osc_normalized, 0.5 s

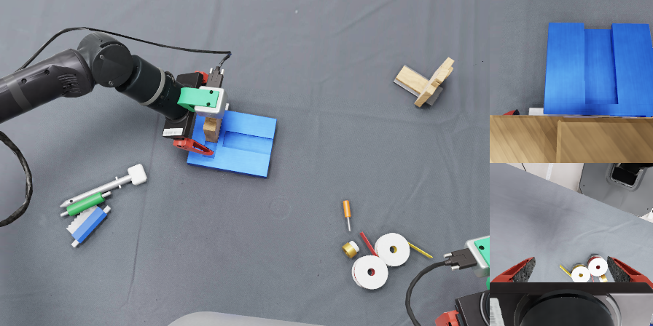R 194 -266 194, -11 1 -99, -32 95 4, 98. L 472 122 44, -9 -61 -79, -99 12 2, 97. Camera 206 41 921, 22 2 -97, 9 -100 0

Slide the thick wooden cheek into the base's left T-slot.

[0.000, 0.000, 0.000, 0.000, 0.000, 0.000, -1.00, -0.070, 0.004, 0.001, 0.000, 0.000, 0.000, -0.99]
